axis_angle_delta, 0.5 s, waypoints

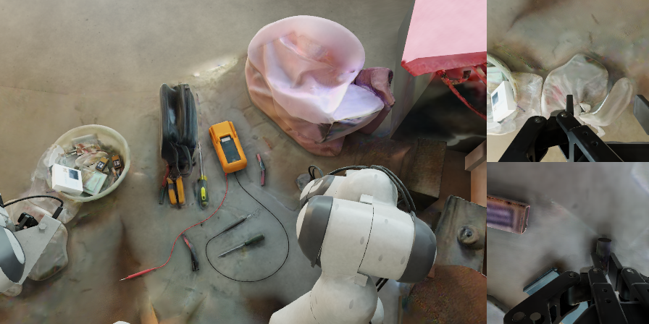R 291 -458 13, 0 -1 -100, -44 90 -1, 13. L 284 382 342, 6 8 -99, -81 59 0, 63. Camera -10 -74 1315, 39 -8 -92, -20 -98 0

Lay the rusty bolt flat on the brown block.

right position: -0.1 0.4 0.3; rotation: 0.95 0.02 -0.30 0.6; gripper: 0.0
left position: 0.0 0.0 0.0; rotation: 0.18 -0.97 0.16 0.1; gripper: 6.2
